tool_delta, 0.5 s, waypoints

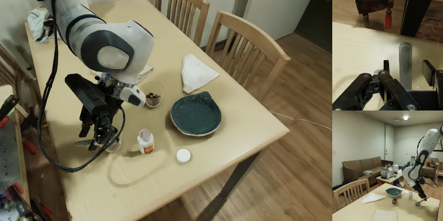R -223 520 309, -49 75 -44, -66 0 75, 52. Camera 620, 0 78 63, 100 0 0

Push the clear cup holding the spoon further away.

R472501530500438500499
